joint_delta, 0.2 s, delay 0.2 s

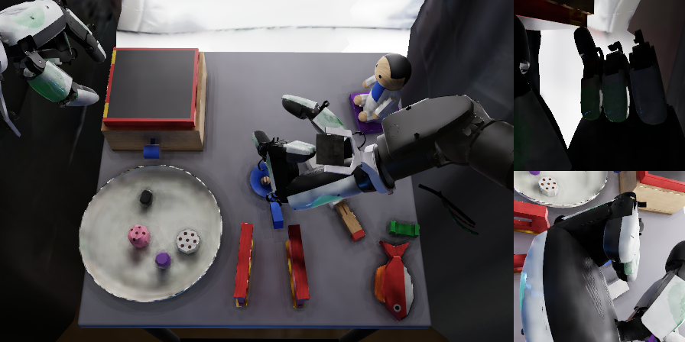R joints -26 -72 83 70 -56 78, 494 -28 106, 81 26 -52, 55 -64 53, 43, tips 36 103 75, 38 36 82, 11 74 12, 24 73 -4, 37 72 -19. L joints 29 -63 96 51 -15 -27, 572 232 99, -1 -90 -43, 100 -1 0, 53, tips 49 -112 61, 49 -34 66, 29 -76 1, 46 -71 -7, 57 -73 -27. Camera 149 0 702, 41 0 -91, 0 -100 0

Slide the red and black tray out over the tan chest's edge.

R536437578354485447495i500501500 L502499496479499519497i500500500
